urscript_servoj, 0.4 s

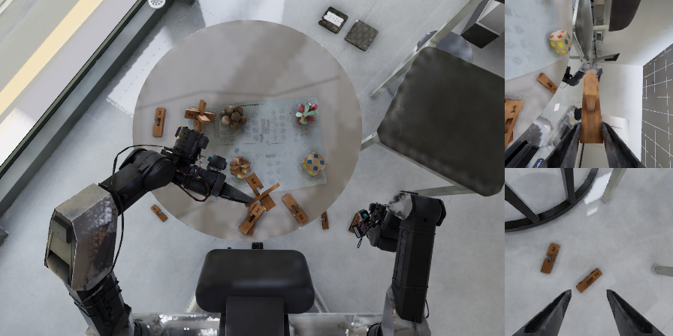R joints -13 144 -32 -62 2 -34, 238 -414 159, 15 -11 -98, 40 -90 17, 45. L joints -30 108 -97 44 -67 -17, 314 23 601, -38 -91 -15, 7 -20 98, 25. Camera 302 0 1161, 15 2 -99, 0 -100 -2
servoj([-0.2241, 2.5212, -0.5640, -1.0874, 0.0281, -0.6000]) # right
rq_move(134) # right
servoj([-0.5150, 1.8815, -1.6955, 0.7628, -1.1620, -0.3016]) # left
rq_move(188) # left

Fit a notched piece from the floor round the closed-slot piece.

servoj([-0.1439, 2.6381, -0.7228, -0.9436, -0.0149, -0.4394]) # right
rq_move(131) # right
servoj([-0.5208, 1.9240, -1.7650, 0.8645, -1.1664, -0.0937]) # left
rq_move(255) # left
